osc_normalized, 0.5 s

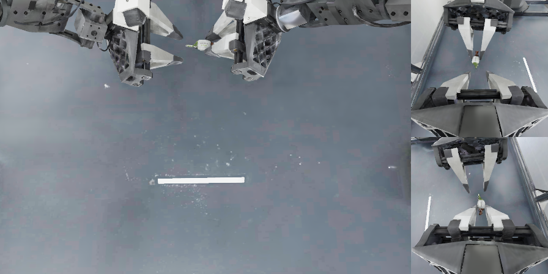R 220 -21 88, 8 74 -67, 99 -10 0, 19. L 213 41 85, 0 -82 -58, -100 -1 1, 39. Camera -156 -4 795, 29 -1 -96, -2 -100 0

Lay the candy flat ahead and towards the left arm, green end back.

[-0.004, 0.016, 0.004, 0.004, -0.008, 0.028, 0.76, 0.009, -0.010, -0.013, 0.017, 0.008, -0.020, -0.25]
